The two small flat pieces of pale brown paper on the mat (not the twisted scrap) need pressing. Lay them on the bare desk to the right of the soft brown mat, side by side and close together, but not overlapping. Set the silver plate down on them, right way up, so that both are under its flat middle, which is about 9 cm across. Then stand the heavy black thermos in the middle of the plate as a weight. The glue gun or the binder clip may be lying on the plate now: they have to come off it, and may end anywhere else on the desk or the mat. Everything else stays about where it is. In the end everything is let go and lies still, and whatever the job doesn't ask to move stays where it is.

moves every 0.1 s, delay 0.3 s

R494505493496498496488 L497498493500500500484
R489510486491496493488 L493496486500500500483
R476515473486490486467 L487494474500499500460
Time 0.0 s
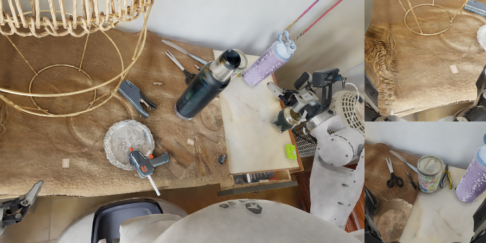C560 R623612343462524590592495540126e653634218 L461640270512528595599498488126e492596143

R466519463483486479473 L483493466499499500464
R456519460483481476462 L483495467498499501460
R449519460483478475476 L485495472499499501470e509486495
R447518463485477477473 L489497481499500500474e507493498
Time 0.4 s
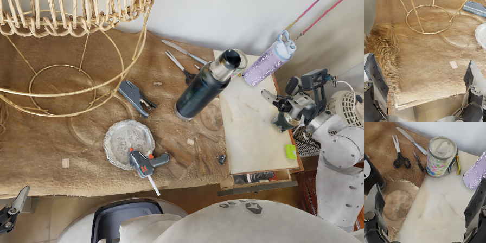C560 R614619333460549577584487552091e660628223 L458637261513527595599497487083e494591141

R445516465486476480484e527442565 L491499487499499500485
R447516465487476482483e504464567 L496499493500499500493
R451519463488476482490e484478567 L498500497
R444517463489475486489
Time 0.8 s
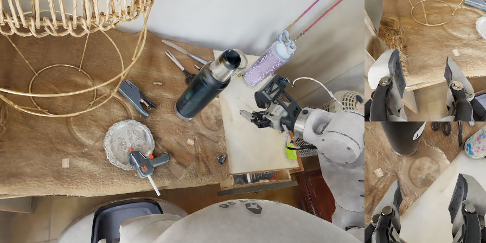C560 R595626318458574552561481577058e671616238 L454635253513528595599498487048e496586139

R445518464489475487494
R445520470490477489500e461471563
R445521478491478491500
R443522483493483493500
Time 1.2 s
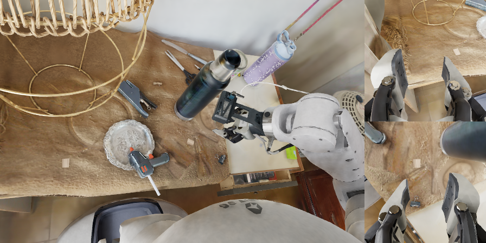C560 R574634302463590523528487595041e666605263 L453635252512527595599497488044e497586139

R441522486494488495500e440498534
R440523487497494498500
R440523488
R440524485
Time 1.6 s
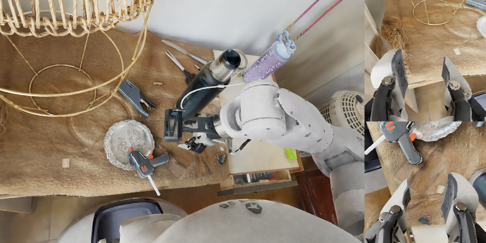C560 R547643292470595500497499600040e642600284 L453635252512528595599497488044e497586139

R440525485e441497509
R441525486e441492505
R442524489
R444522489
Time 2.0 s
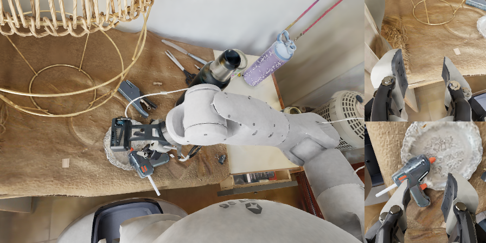C560 R524651287469595499496499600040e621602290 L453635252512528595599497488044e497586139

R447522488
R457519491e454495487
R465516492e462493488
R477511499
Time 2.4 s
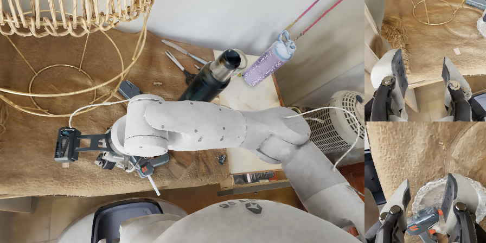C560 R497661281470595500496499600040e596601288 L453635252512528595599497488044e497586139

R485507498
R493504499
R498502499
hold
